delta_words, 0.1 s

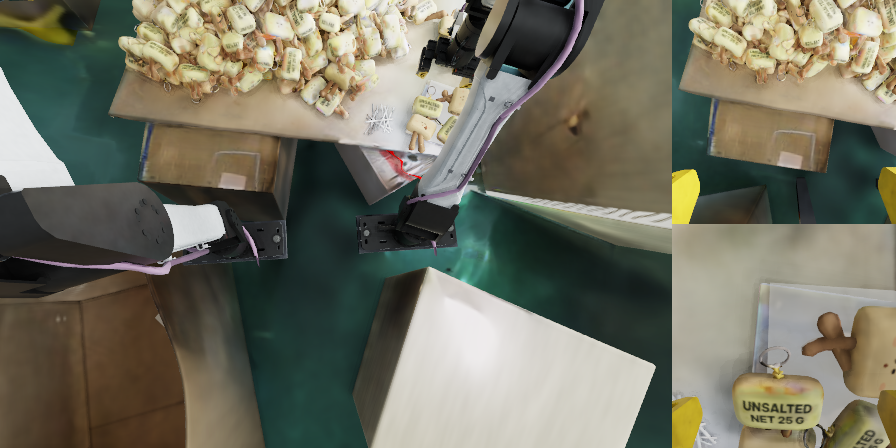R 294 648 474, 1 100 5, 97 0 -23, 94. L -260 297 328, -5 89 45, 100 1 9, 94. Camera 736, 3 99 15, 100 -3 0

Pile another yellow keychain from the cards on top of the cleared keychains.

R left 11 up 17 near 15 tipnear 1 cw 1 open 1 L right 0 open 1
